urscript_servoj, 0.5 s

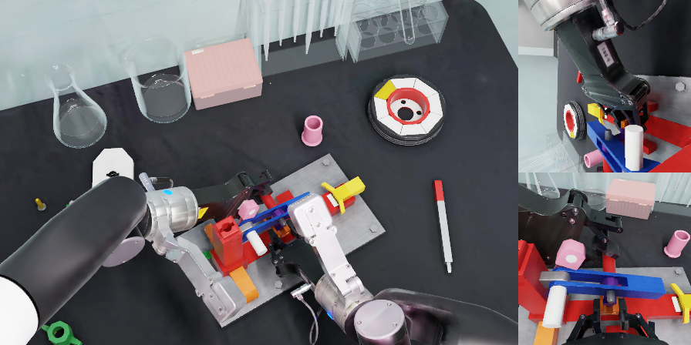R joints 29 35 -66 -105 61 17 -48, 470 -38 67, 81 26 -52, 31 -95 0, 22. L joints -86 26 123 -66 10 -26 3, 524 -14 103, 24 -78 -57, -18 54 -82, 13. Camera 93 86 1089, 42 -10 -90, -23 -97 0
servoj([0.4986, 0.6088, -1.1530, -1.8393, 1.0581, 0.3022, -0.8376]) # right
rq_move(175) # right
servoj([-1.5091, 0.4467, 2.1416, -1.1597, 0.1712, -0.4587, 0.0599]) # left
rq_move(205) # left

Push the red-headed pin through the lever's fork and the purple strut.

rq_move(255) # right
servoj([-1.5115, 0.4484, 2.1426, -1.1631, 0.1740, -0.4612, 0.0603]) # left
rq_move(150) # left
